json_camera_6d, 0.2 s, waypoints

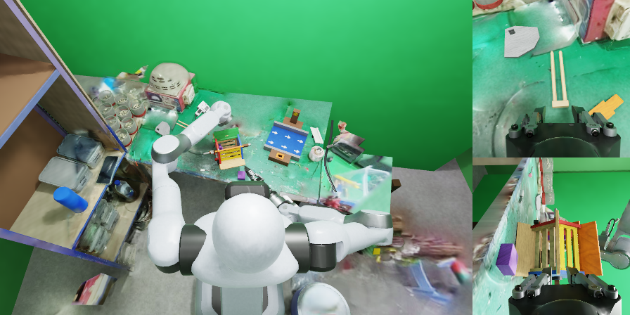R 48 56 1281, -62 -69 37, 1 -48 -88, 23. L -210 -159 1440, -47 15 87, 53 -74 41, 42. Camera 1247, 1 -48 -88
{"right": {"position": [0.048, 0.056, 1.281], "rotation": [-0.785, 0.542, -0.301, 0.008, -0.477, -0.879], "gripper": 0.023}, "left": {"position": [-0.210, -0.159, 1.440], "rotation": [-0.707, -0.654, -0.269, 0.530, -0.742, 0.412], "gripper": 0.042}}

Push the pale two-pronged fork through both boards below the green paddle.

{"right": {"position": [0.047, 0.056, 1.281], "rotation": [-0.780, 0.545, -0.307, 0.009, -0.481, -0.877], "gripper": 0.024}, "left": {"position": [-0.207, -0.157, 1.449], "rotation": [-0.738, -0.622, -0.261, 0.495, -0.763, 0.417], "gripper": 0.043}}
